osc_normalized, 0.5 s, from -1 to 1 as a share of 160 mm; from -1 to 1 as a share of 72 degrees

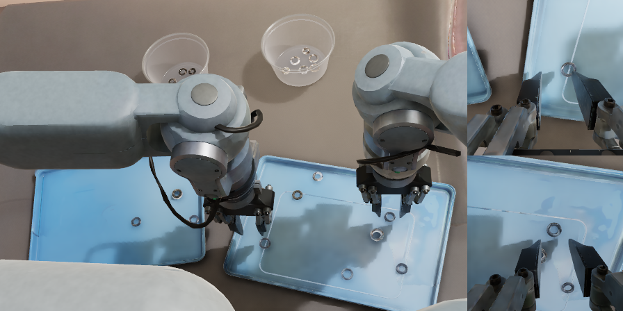R 377 -233 34, -1 0 -100, -1 -100 0, 27. L 341 -38 40, 0 0 -100, 0 -100 0, 28. Camera -3 -199 860, 49 21 -85, 11 -98 -18

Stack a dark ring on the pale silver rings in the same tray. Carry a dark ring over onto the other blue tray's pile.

[0.005, -0.006, -0.001, 0.000, 0.000, 0.000, 0.43, -0.021, -0.037, -0.024, 0.001, -0.001, 0.001, 0.43]
